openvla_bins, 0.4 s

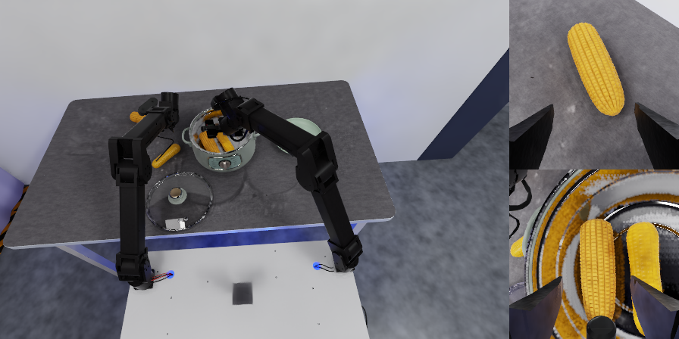R -132 -127 943, -52 15 84, 83 -13 54, 56. L -410 -201 1096, -61 -10 79, 59 -72 37, 69. Camera 860, -3 -55 -83

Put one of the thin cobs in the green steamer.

151 107 101 132 135 123 161 128 128 127 128 128 128 202
